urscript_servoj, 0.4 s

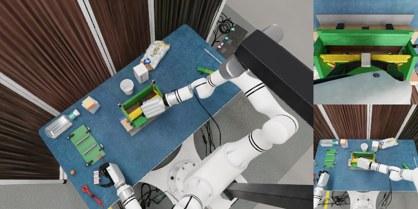R joints 82 -83 -6 -79 -87 45 -31, 441 22 145, 44 -1 -90, 2 100 0, 17, tips -9 80 127, -8 121 133, -15 88 81, -33 87 76, -52 92 73. L joints 20 -94 -37 -94 -68 -41 -78, 327 403 97, 46 74 -50, 85 -53 0, 73, tips -7 53 139, -7 143 147, 6 89 89, 23 90 84, 42 97 82. Camera 139 207 1201, 26 -21 -94, -64 -77 0
servoj([1.4225, -1.4509, -0.1016, -1.3706, -1.5151, 0.7817, -0.5488]) # right
rq_move(214) # right
set_thumb([-0.009, 0.080, 0.127]) # right
set_index([-0.008, 0.121, 0.133]) # right
set_middle([-0.015, 0.088, 0.081]) # right
set_ring([-0.033, 0.087, 0.076]) # right
set_little([-0.052, 0.092, 0.073]) # right
servoj([0.3430, -1.6320, -0.6428, -1.6362, -1.1818, -0.7123, -1.3531]) # left
rq_move(74) # left
set_thumb([-0.007, 0.053, 0.139]) # left
set_index([-0.007, 0.143, 0.147]) # left
set_middle([0.006, 0.089, 0.089]) # left
set_ring([0.023, 0.090, 0.084]) # left
set_little([0.042, 0.097, 0.082]) # left

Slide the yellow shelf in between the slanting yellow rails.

servoj([1.4167, -1.4460, -0.1005, -1.3994, -1.4983, 0.7817, -0.5821]) # right
rq_move(255) # right
set_thumb([-0.009, 0.080, 0.128]) # right
set_index([-0.008, 0.121, 0.134]) # right
rq_move(58) # left
set_thumb([-0.007, 0.054, 0.139]) # left
